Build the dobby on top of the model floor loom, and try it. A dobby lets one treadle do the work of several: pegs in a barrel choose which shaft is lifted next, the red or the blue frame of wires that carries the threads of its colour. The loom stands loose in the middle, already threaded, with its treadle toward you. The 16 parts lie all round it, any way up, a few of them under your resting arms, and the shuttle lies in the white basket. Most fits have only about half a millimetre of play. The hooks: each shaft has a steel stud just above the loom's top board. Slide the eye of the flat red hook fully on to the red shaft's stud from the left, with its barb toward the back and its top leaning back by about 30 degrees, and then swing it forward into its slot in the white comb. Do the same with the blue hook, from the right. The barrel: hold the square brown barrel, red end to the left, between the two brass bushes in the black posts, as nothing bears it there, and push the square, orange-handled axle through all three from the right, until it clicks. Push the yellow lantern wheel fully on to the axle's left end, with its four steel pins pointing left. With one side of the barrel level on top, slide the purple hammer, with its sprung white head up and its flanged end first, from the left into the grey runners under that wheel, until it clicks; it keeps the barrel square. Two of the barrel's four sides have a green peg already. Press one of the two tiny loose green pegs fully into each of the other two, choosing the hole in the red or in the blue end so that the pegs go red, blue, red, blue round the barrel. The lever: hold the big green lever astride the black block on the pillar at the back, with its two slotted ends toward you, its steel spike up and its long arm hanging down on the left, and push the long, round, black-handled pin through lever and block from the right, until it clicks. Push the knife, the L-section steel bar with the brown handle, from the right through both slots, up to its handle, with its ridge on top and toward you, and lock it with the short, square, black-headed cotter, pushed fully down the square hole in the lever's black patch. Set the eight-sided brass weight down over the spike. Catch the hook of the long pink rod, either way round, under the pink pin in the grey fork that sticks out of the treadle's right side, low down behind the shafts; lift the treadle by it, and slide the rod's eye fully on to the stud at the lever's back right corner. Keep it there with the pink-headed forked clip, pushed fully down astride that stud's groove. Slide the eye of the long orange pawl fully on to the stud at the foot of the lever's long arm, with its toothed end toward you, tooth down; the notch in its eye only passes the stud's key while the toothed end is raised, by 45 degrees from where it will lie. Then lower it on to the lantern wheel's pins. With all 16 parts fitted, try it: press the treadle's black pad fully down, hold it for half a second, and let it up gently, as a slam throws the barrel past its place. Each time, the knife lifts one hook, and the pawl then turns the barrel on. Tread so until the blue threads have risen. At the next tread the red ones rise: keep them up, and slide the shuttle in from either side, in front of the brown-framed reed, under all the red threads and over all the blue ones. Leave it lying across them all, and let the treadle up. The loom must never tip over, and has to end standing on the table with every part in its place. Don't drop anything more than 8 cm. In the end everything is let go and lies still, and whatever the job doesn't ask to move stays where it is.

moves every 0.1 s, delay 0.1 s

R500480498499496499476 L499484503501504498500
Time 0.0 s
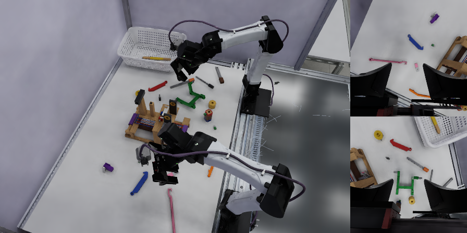C555 R508726471450574545559490580084 L483722343432573489480496598085

R501461496499492498476 L498467506502508497500
R500452493497485498483 L497462510503515495476
R500453492497479497500 L496465512504520495476
R505468493497475494500 L500481510502524493483
R508475492497472493500 L502490512501527491500
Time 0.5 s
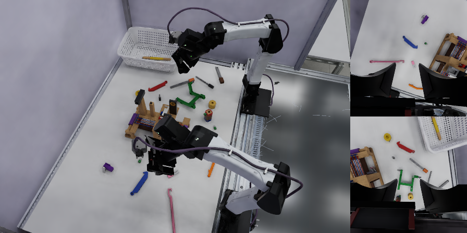C555 R508714469446576537549493587061 L481712346434575501492492599062

R506476492496471495500 L502491513501529493500
R504476492496470496500 L500488514502530495500
R503476492496469498500 L500487513502531497500
R502477492496469500500 L500487513502531498500
R501480493496468501500 L500488513502531500500
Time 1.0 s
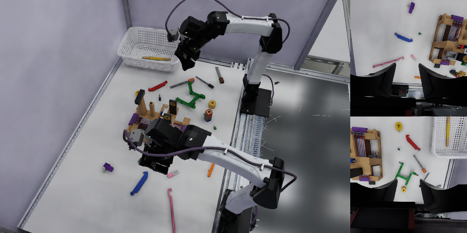C555 R509709469445582516521494598061 L482710349445581520521490597061

R500482493496468501500 L500489513502531500500
R499482493496468503500 L500489512503531501500
R498484493496467504500 L499489511504531502500
R498489493495467504500 L500490510504531503500
R498490493495467505500 L501490510505531504500
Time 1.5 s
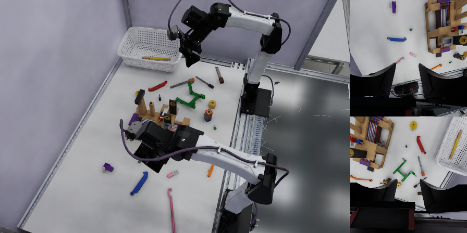C555 R511705470444583495489499599061 L482709352457582538551488585061

R497491492494467507500 L501490511506531505500
R498490491494467508500 L501490511507531506500
R498490491493467510500 L501490511507531506500
R498491490492468511500 L501490511508531507500
R499492489492468513500 L501490510509531508500
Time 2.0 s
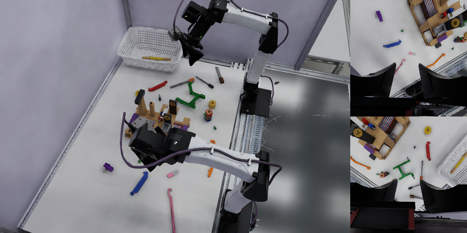C555 R511706471447580472458504591061 L482708354470579553576486564061

R500492487491469514500 L502491509510531508500
R501493485490469515500 L503491509511530509500
R502496484489470515500 L503491510512530509500
R504499482488471516500 L505491510514529510500
R506501480487472516500 L504491509515528510500
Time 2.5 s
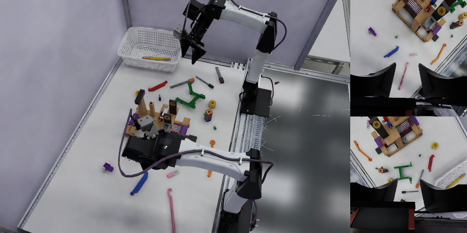C555 R512705470449571451432502574061 L482709355484574566593488536061

R505499482489479513500 L504490508513521509500
R503496482489482513500 L504489508513518508500
R503496482489484513500 L505489508513516508500
R505497482488484513500 L504489506514516508500
R504496484490487511500 L503491505512512506500
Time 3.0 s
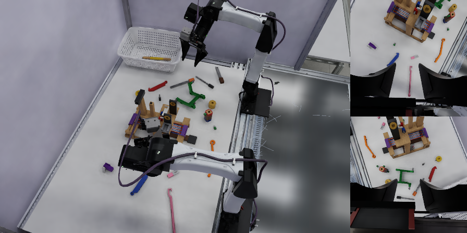C555 R513707467453560435418497557061 L482709356494566575599494513061

R503494486492491508500 L504491504514514508500
R501493488493494506500 L506491504517515510500
R501494490493496504500 L506491504516513508500
R501494490493497503500 L506493505513509504500
R501494491493497502500 L506495507509506500500
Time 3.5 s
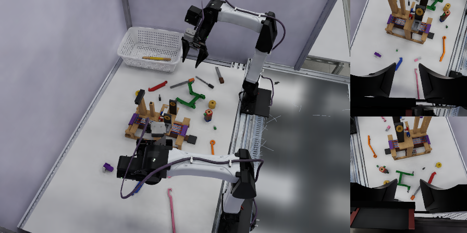C555 R514707466454555430414493551061 L482708355499557582600504499061

R501495493494498501500 L506495507508503499500
R501496495496499501500 L505495505507502498500
R500498497 L505495505506501498500
L504496504505501498500
L503497502504500498500
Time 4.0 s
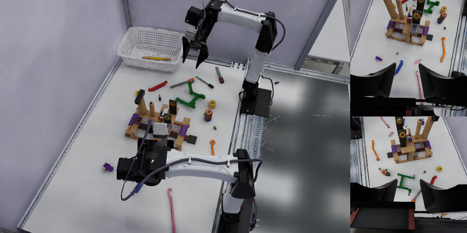C555 R514706463455550426413494549061 L483707357501553585600506495061

L502499501502500498500
hold
hold
hold
hold
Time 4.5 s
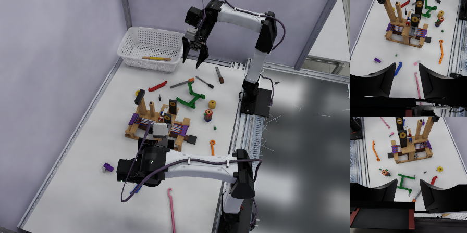C555 R514706463455550426413495549061 L484706357502551586600504495061

hold
R491508508505502493481
R483516515508504487481
R475524523512507482487
R473528526515508479500
R474529527518510478500
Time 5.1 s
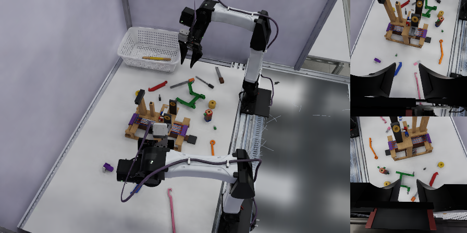C555 R509711467458557430415502552042 L484706357502551586600504495061

R474527529520511479500
R474529530520512479500
R475530531521513480500
R476532531521514480500
R477532531522515481500
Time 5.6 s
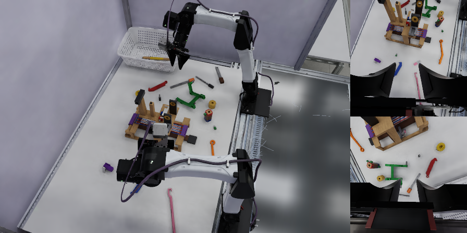C555 R498722476468578446422511562042 L484706357502551586600504495061

R484522524518512486500
R485522524518512487500
R484523524518512488500
R483520522517510491500
R483527520517510490500
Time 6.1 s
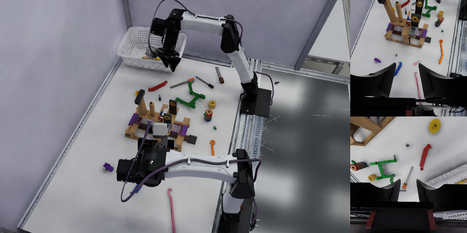C555 R490733483476590465433511573042 L484706357502551586600504495061

R483531520518510491500
R483521518516508494500
R483522516514507496500
R483520515513507498500
R484519513513506500500
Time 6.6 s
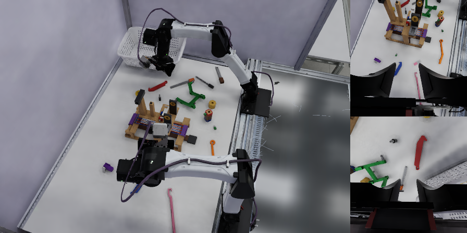C555 R486745487486596478441510580042 L484706357502551586600504495061

R484519511512505501500
R486518508510503501500
R489519507508503500500
R492520506507502499500
R494519505506502499500
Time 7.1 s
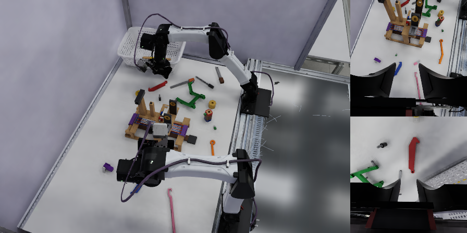C555 R482751489484598485444504583042 L484706357502551586600504495061

R495517504506501499500
R495514504506501500500
R495512504506501500500
R496513503505501500500
R495512503505500500500
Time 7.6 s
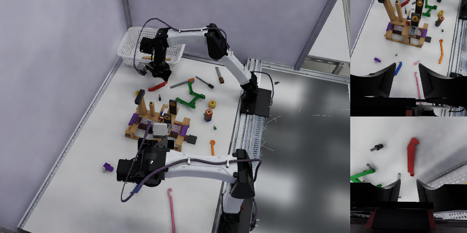C555 R482755489485598486445504584042 L484706357502551586600504495061

R495511503505500500500
R495508503505500500500
R496506503505500500500
R497506503505500499500
R498506503505500499500
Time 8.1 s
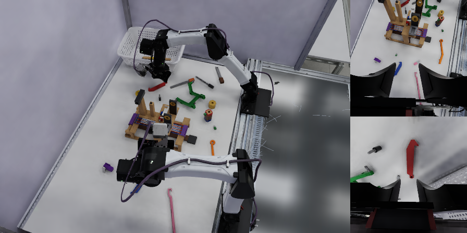C555 R481757489484598486445503584042 L484706357502551586600504495061

R499505503504500499500
R499502503
R500500503
hold
hold
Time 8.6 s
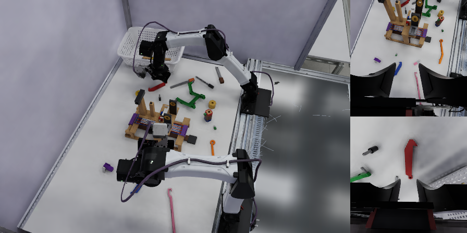C555 R481758489485598490445500583042 L484706357502551586600504495061

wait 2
R499505498
R497510497
R496515497
R496516496
R497513496
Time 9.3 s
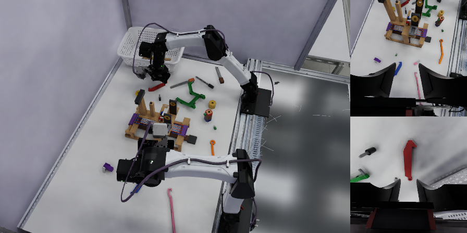C555 R480761490485598491445500584042 L484706357502551586600504495061

R496509496
R496507497
R496506497
R498508497
R498508497
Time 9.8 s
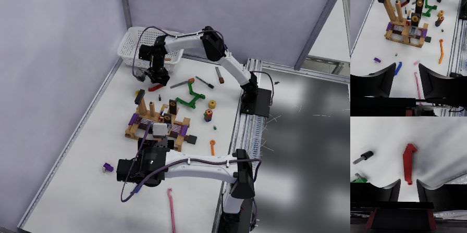C555 R479764489485598491445500584042 L484706357502551586600504495061

R498508497
R498508497
R498505497
R499503497
R499502497
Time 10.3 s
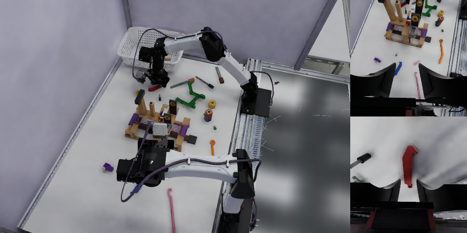C555 R479767489485598491445500584042 L484706357502551586600504495061

R499501497
R499501497
R500500497
R500500498
hold
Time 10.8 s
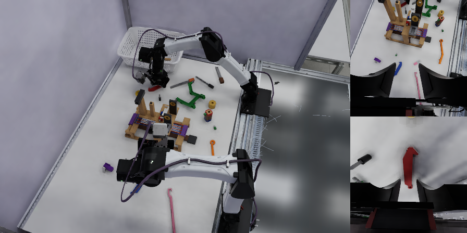C555 R479767488485598491445500584042 L484706357502551586600504495061

hold
R500500500500501500460
R500500500500501500460
R500500500500501500473
R500500500500500500482
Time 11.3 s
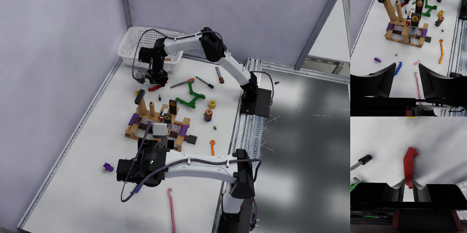C555 R479767488485598490446500584019 L484706357502551586600504495061

R500500500500500500482
R500500500500500500482
R500498501 L499485505503496498473
R501495501 L498471510506492496473
R501493501 L498462513509489495481
R501488502 L501455518510489494500
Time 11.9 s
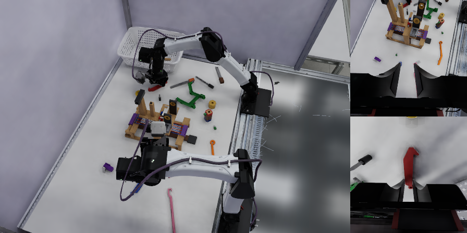C555 R479767488485598490446500584019 L483703357499550586600501500035

R501483502 L506450522511489493500
R501479502 L509442525511489494500
R500479502 L509454519509492496500
R498470498499500502490 L511451525507489494500
R498461494 L513449532504486492500
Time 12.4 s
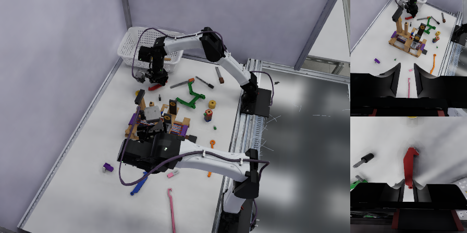C555 R479765488486599490446500584019 L483690364492545589599491513035

R498448483497500505490 L513448540502480492500
R498440473495499507490 L511448539500475494500
R503440464493499508490 L504457529501472497500
R502434462492499511490 L496463521502472499500
R500431463492500514490 L491470516503473500500
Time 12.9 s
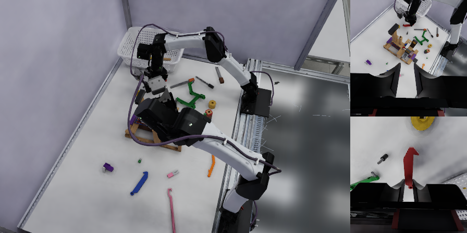C555 R479756481484598487445502583019 L490675379483547587593480529035

R501443473493500511490 L489475509503479502500
R504450473492500510490 L491473509506480504500
R506456470491500509490 L491471509507480505500
R507453465491499510490 L494468512509480506500
R505455470492499510490 L496469509508484507500
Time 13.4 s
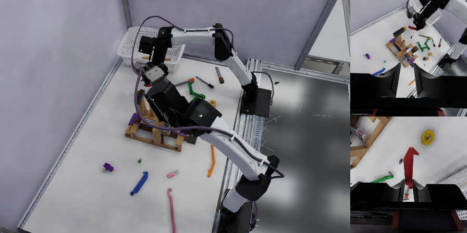C555 R478742471474595481445502583019 L490672385467549581584475549035

R503450469491498513490 L495465507510483508500
R503450470490499514490 L494462506512482508500
R503449467490499515490 L496459508514481508500
R500455472491498514490 L496461505513485508500
R499451470490498516490 L495460504514484508500
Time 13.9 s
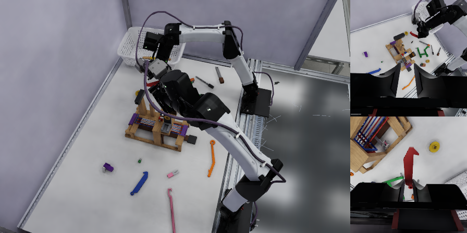C555 R481731461467590473443504582019 L491668390456546577575472560035

R499450470489497516490 L494459504515484508500
R501447467489497517490 L496457507517483508500
R500452472490497516490 L496459504516486508500
R500449471490497517490 L494458502517485508500
R500448471489497517490 L493458502518485507500
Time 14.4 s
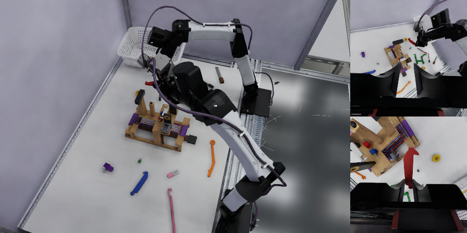C555 R482720451457583464441504580019 L492663394446540574566466567035

R500444468488496518490 L494457506519484506500
R500451473489496516490 L495461504517487506500
R501448472489496517490 L487465508516488506500
R501446472488496517490 L479468513516488507500
R502442468487495518490 L474471520516489506500
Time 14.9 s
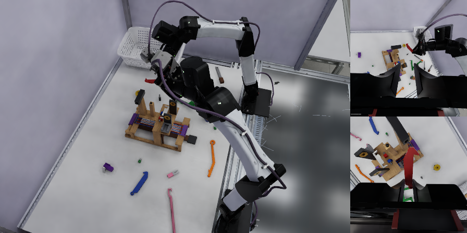C555 R482709442449574456438504579019 L491658397437532571558459570035

R502448473489495516490 L477475520513491506500
R502445473489495517490 L483478513511493506500
R503443473488494517490 L490477505509495506500
R503438469487494519490 L494474500509496507500
R503442474488494517490 L496476499508497507500
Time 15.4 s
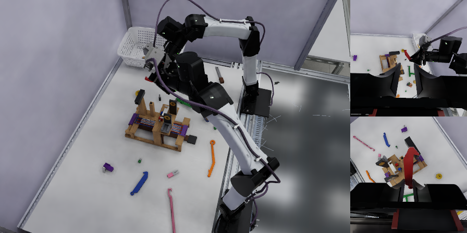C555 R483699433444564447435506575020 L486657403433528569553454571035

R504437472488494518490 L496476499507497507500
R504435471487493519490 L496477498507497507500
R505431469486493520490 L497479498506497506500
R505434473488494519490 L498482498505498505500
R506434476488494519490 L500486498504499504500
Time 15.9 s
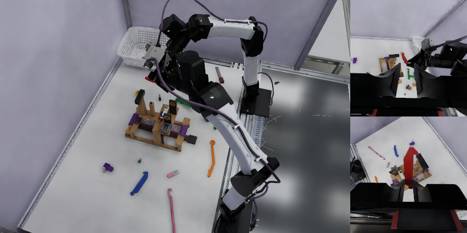C555 R483690423443553437430509571020 L484654403431524568553454571035

R506437480489494518490 L501490498503500502500
R507441481490494517490 L502493497
R508444483491495516490 L503496497
R508446485491495515490 L502499498
R508449488492496514490
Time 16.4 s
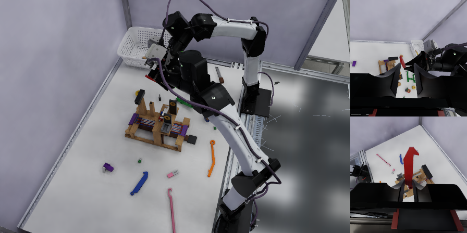C555 R484682416442544431427509567020 L484651403429519568554453570035

R507449490492496514490 L500503500
R507451491493496514490 L500504501
R507453490493496514490 L500504501
R507455490494496514490 L500504501
R507457492494497513490 L500504500
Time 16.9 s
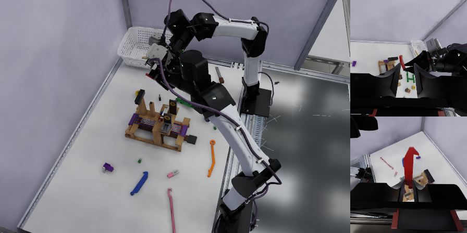C555 R484678413443539428425510565020 L484650402429519568554453569035

R507459495495497513490 L500504500
R506460497495498512490 L500503500
R506461498496498512490 L500503501
R507461498496498512490 L501503501
R507461498496498512490 L500502501
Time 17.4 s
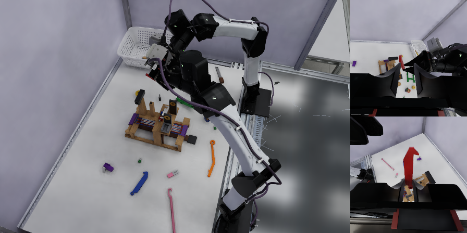C555 R484677412443538427424510565020 L484651402429519568554453570035

R506465498496498511490
R506474499497498508490
R503486500499499505490
hold
R497507500
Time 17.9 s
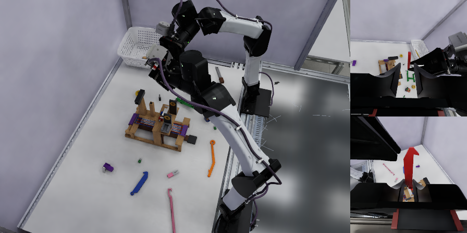C555 R487666411441528424422504563020 L485651402430520568554453569035

R497509500 L499502501
R497509500 L499502501
R497509501 L499502501
R497508501 L499502501
R497508501 L499502501
R497508501 L500502501
R497508501 L500502501
R497508501 L499502501
R498507501 L499502501
R499505501 L499502501
R500504501 L499502501
